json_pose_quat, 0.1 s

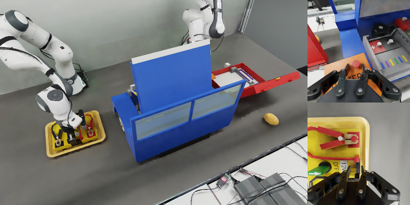R 508 -591 60, 1 -4 -100, 100 -3 1, 37. L 460 250 204, 55 -15 -82, -25 -97 1, 45. Camera 1335 -459 1077, -64 29 -71, 41 91 0
{"right": {"position": [0.508, -0.591, 0.060], "rotation": [0.016, 0.719, 0.695, -0.011], "gripper": 0.037}, "left": {"position": [0.460, 0.250, 0.204], "rotation": [0.043, 0.946, -0.121, 0.297], "gripper": 0.045}}

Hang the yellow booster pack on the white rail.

{"right": {"position": [0.513, -0.582, 0.046], "rotation": [-0.001, 0.723, 0.691, 0.002]}}
